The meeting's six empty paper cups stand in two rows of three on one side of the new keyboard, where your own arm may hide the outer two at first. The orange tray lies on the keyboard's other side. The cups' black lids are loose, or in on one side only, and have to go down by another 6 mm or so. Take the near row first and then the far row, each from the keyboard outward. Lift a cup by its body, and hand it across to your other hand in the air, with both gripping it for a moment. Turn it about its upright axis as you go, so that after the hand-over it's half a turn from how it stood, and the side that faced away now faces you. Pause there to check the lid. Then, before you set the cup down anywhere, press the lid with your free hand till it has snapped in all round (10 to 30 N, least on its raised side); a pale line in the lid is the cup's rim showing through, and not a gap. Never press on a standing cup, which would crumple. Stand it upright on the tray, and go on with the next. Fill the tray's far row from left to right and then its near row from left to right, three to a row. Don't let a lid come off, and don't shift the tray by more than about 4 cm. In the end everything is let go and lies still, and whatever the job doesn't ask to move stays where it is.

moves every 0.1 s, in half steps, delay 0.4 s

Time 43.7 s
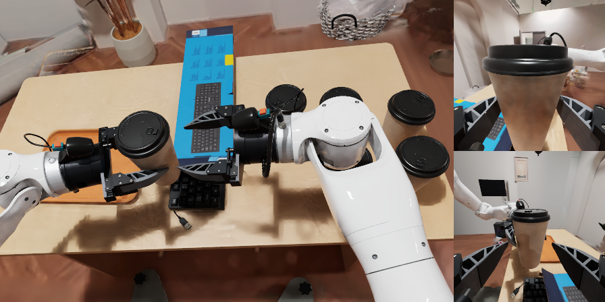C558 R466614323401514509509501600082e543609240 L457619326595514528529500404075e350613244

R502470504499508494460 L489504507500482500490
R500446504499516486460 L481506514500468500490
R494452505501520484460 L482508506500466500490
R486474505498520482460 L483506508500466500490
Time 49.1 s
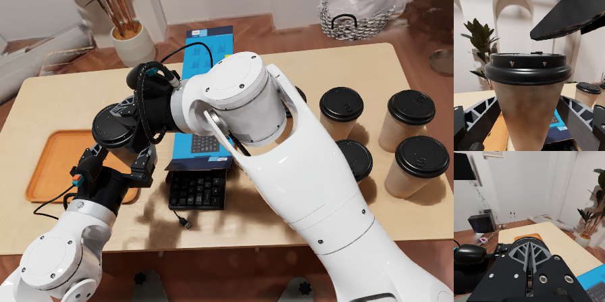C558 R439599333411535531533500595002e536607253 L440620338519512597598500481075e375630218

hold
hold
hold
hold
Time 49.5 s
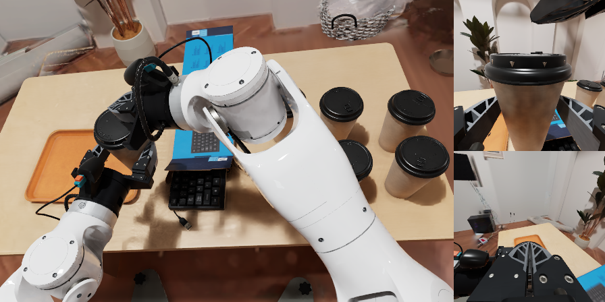C558 R439598333411534531533500595002e536607253 L440622338519514597598500481075e375630218

hold
R510500497500506500540 L492504505
R517500492500510502540 L483506508
R537502483502520504540 L463512515
R552506477502530504540 L448518523
R556514471502528502534 L438522528
R555518469502522502518e537502416 L438522526
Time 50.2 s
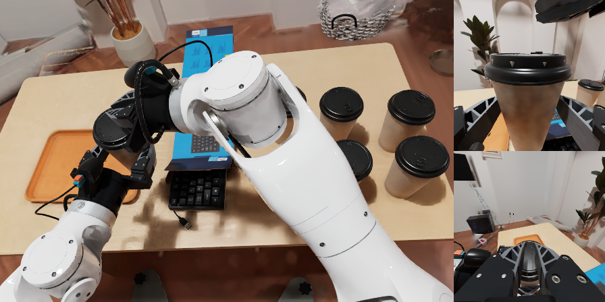C558 R440598332412534534536500593035e537608249 L438623338519514597598500481074e373630218

R556524471502520502505e539494416 L438522526
R556530473502522502500 L438522526
R550534474500520502500 L438522526
R550536474500520502500 L438522526500502500490
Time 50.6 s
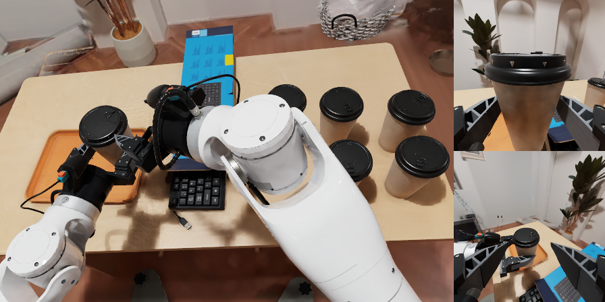C558 R450600328419531549552500586079e541612237 L428627343519514597598500481074e368628218

R550536476502520502500 L438522526
R548538476502518500500 L436520526
R550538476500520500500 L438522526
R550536476500520502500 L436522528
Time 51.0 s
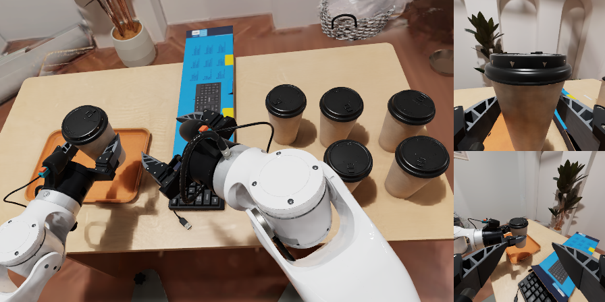C558 R461606322427529562564500577082e546612219 L416631348520514597598499480074e362625217

R548536476502518502500 L436520528500502502490
R550538476502520500500 L438516528
R550538476500520502500 L438516528
R548536476500520502500 L438518530
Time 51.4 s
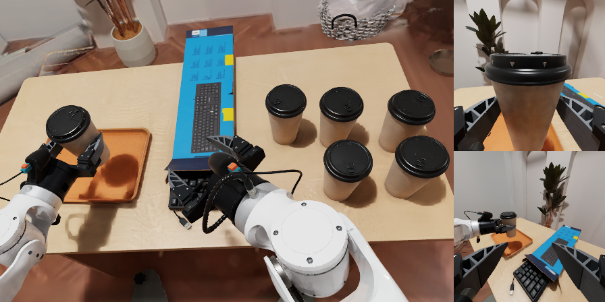C558 R471613317436527572575500566082e546610202 L403636353520514597598499480074e357622218

R550538476502520500500 L438518530
R548536476502520502500 L438516528502502500490
R550538477500520502500 L438516528
R552542477500520500500 L434516530
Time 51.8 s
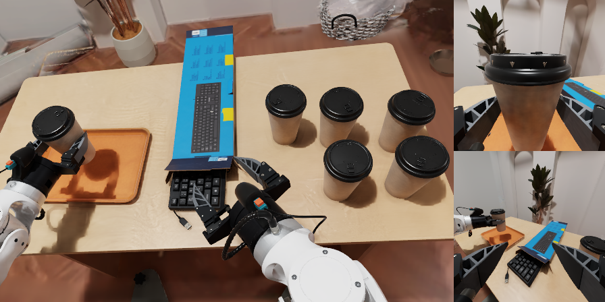C558 R481621312447525581583500555082e543606187 L390641358521515597598500479074e354620221

R554542477502520500500 L438518530
R554542477502520502500 L438518530
R556544479500522500500 L444520529
R557544481500522500500 L448522529
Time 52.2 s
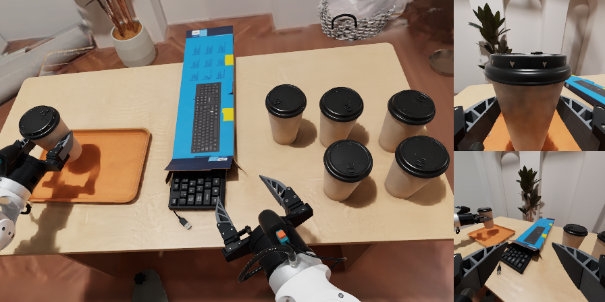C558 R491628308458523588590500543082e537603175 L378645364522514596597500478074e352619225

R555540483502520502500 L468522521
R555542485502520500500 L483520516
R555544487502522500500 L499516510
R555544489500520500500 L501512506
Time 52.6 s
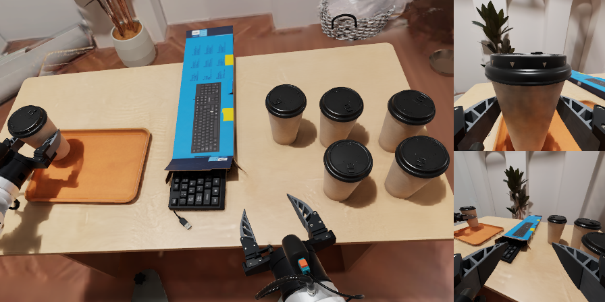C558 R502636303472521594596500529082e531601167 L365650369522514597597500478074e351618230

R555542491500520500500 L504506504
R556538497502520500500 L504506502
R554540499502520500500 L504502502500502500514
R554542503504522500500 L504500502500502500509
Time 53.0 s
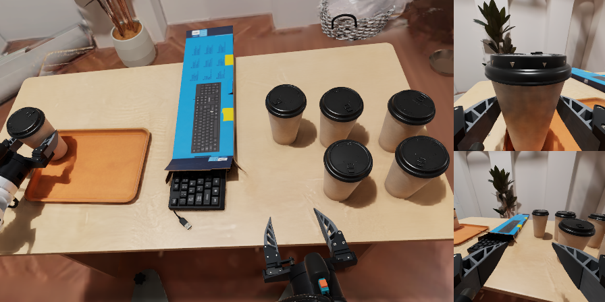C558 R513643301486519597599500514082e525602164 L361654372522514597598500478074e352618234

R551544508504524500500 L503498492500502500506
R547546512502524500500 L500498482
R536534519502522502500 L493500462
R524522522504520502500 L490498455
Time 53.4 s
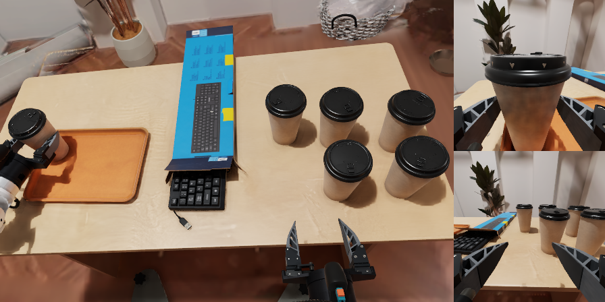C558 R525651300501517598600499499082e520606164 L361655372522514597598500478079e353618234

R514514521504516500500 L488500459
R507508511502510500500 L494500476
R503504508 L494500480
R503504506 L494496478
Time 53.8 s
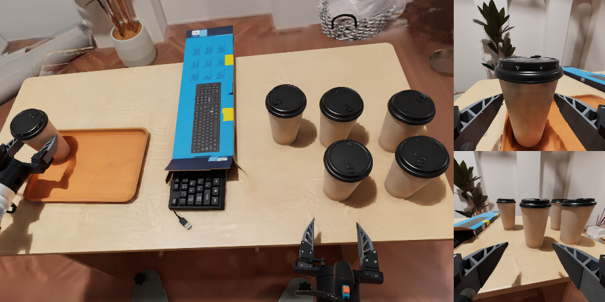C558 R534659303518515597598500482082e515613168 L361654367523514596597500477082e351618231

R503502506 L494498478e502502478
R501502506 L496500482e502502482
R501502506500502500500 L499502484
R501502506 L499500486
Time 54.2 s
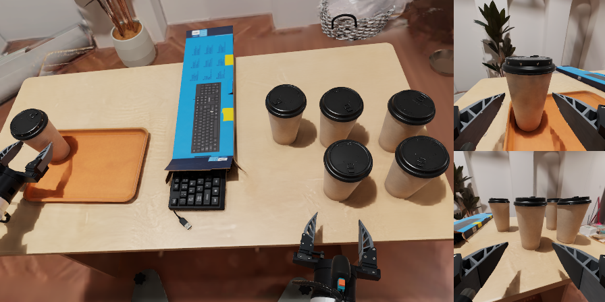C558 R536660305524514596597500476082e512616171 L360654361523514596597500477082e349617225

R501502506 L497498486
R502502504 L497498488
L497500492
hold
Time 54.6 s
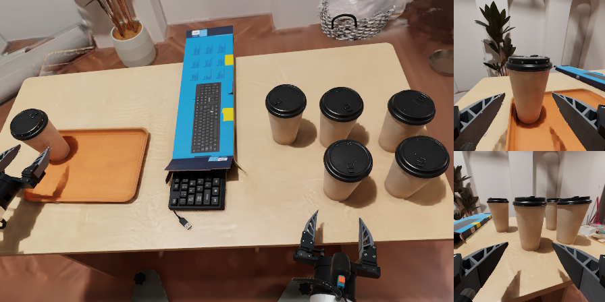C558 R536660306524514596597500475082e512617172 L359654358523514596597500477082e349616222

hold
hold
hold
hold
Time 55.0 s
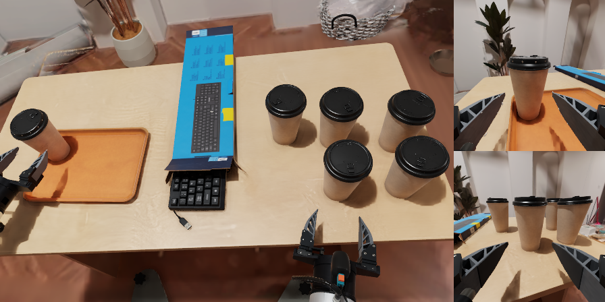C558 R536660306525514596597500475082e512617172 L358654356523514596597500477082e348616220

hold
R501500506 L502494498
R501502512 L504488496
R506502526 L511476489
R509504535 L515466483
R512504549 L522452478
R515508559 L528444473500502500500
R509504539 L521464482
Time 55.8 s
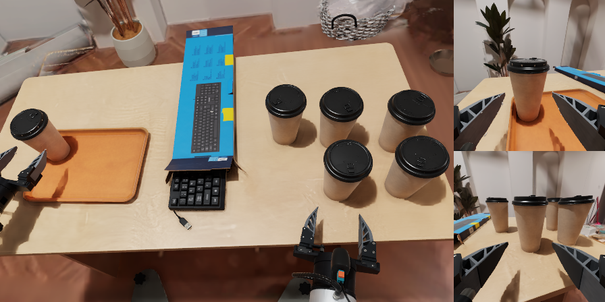C558 R536661308525514596597500475082e512619174 L359652355522514596597500477082e347615218

R509504539 L523468484500508502500
R513510553 L532456481498512500500
R510502541 L525464486500508500500
R507504530 L529466487500512500500
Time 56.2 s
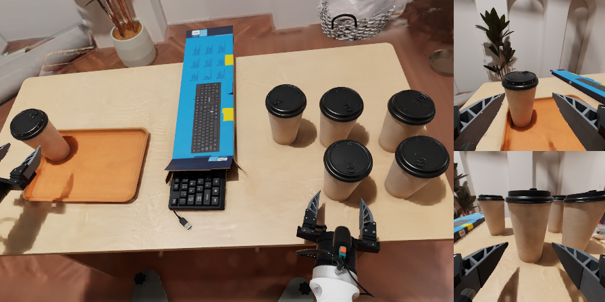C558 R539662318525514596597500475082e514623183 L363642351523514596597500477082e345612213

R507508534 L541458484500518500500
R505502530 L529462489502514502500
R502502518 L531466489500514502500
R501504514 L543456486498520500500
